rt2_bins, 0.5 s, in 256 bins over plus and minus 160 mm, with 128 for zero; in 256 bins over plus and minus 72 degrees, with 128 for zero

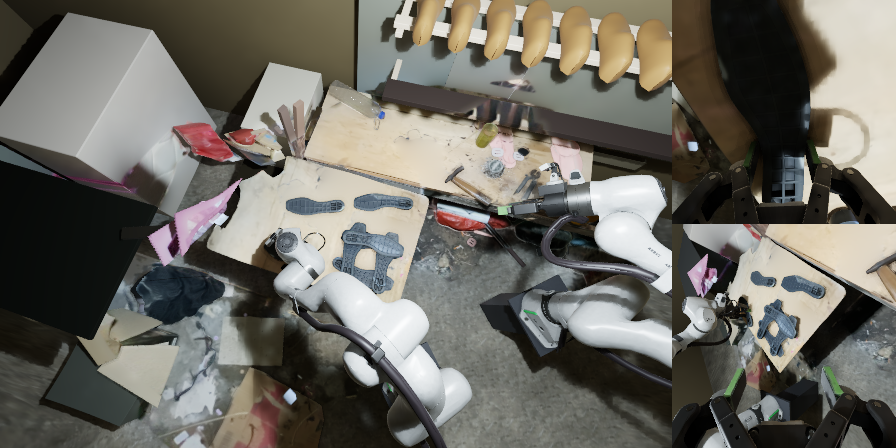R 400 -155 392, 36 60 -72, -1 -77 -64, 86. L 585 491 12, -3 4 -100, 44 -90 -5, 54. Camera 380 416 1349, 20 -10 -98, -43 -90 0

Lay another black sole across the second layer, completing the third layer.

0 128 128 128 128 128 128 1 113 109 167 129 128 130 212
